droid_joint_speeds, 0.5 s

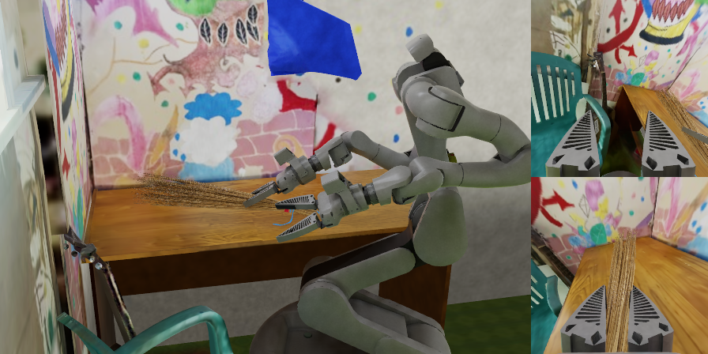R joints -93 -11 -16 -144 27 -55 -28, 501 -78 67, 85 18 -50, 13 -98 -13, 54. L joints 141 -18 -9 -167 -16 30 -11, 357 267 155, 93 2 -36, 14 -94 31, 118. Camera 195 1716 815, 13 -93 -34, -99 -14 0

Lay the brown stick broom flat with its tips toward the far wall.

[0.01, -0.46, 0.63, 0.14, 0.31, 0.02, 0.79, 0.89, 0.00, 0.00, 0.00, 0.00, 0.00, 0.00, 0.00, 0.01]
